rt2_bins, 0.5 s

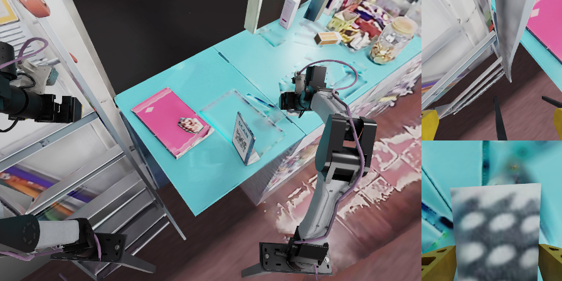R 542 -343 63, 57 4 -82, 6 -100 0, 65. L 274 357 300, 46 -1 -89, 2 -100 2, 94. Camera -90 -42 827, 50 1 -86, 5 -100 2

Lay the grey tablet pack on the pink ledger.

0 137 183 153 128 127 152 189 128 128 128 128 128 128 0
